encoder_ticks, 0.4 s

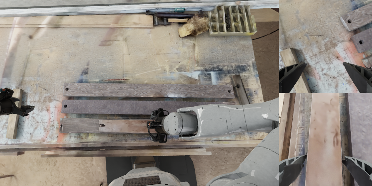R joints -5 -36 -41 -132 59 35 -5, 213 -60 34, 5 41 -91, 99 -11 0, 79. L joints 21 2 -3 -83 -42 37 -48, 364 523 116, 27 -13 -95, -50 -86 -3, 78. Camera 169 -16 911, 24 1 -97, -9 -100 -3
1993,1636,1582,552,2715,2444,1994,79,2281,2074,2012,1100,1569,2465,1502,78

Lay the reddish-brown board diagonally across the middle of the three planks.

1996,1638,1578,556,2705,2435,2008,39,2281,2074,2012,1100,1569,2465,1502,79
